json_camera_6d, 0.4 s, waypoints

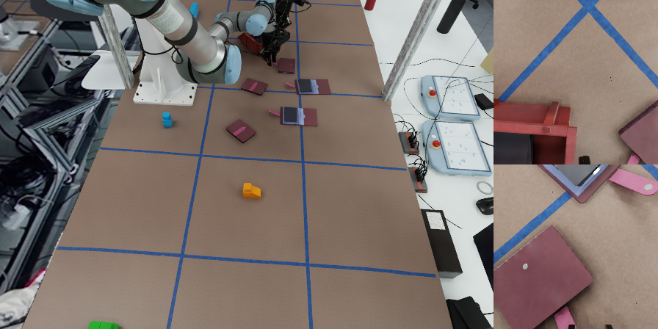R 121 -495 1550, 15 59 79, -71 62 -33, 31. L 146 -637 1565, -18 69 70, 64 62 -45, 0. Camera 1001, 1 -59 -81
{"right": {"position": [0.121, -0.495, 1.550], "rotation": [0.692, 0.508, -0.513, -0.706, 0.625, -0.333], "gripper": 0.031}, "left": {"position": [0.146, -0.637, 1.565], "rotation": [0.749, -0.370, 0.549, 0.638, 0.624, -0.451], "gripper": 0.000}}

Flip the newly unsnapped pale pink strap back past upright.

{"right": {"position": [0.117, -0.494, 1.553], "rotation": [0.678, 0.519, -0.521, -0.718, 0.619, -0.319], "gripper": 0.031}, "left": {"position": [0.140, -0.639, 1.565], "rotation": [0.751, -0.377, 0.542, 0.638, 0.624, -0.451], "gripper": 0.000}}
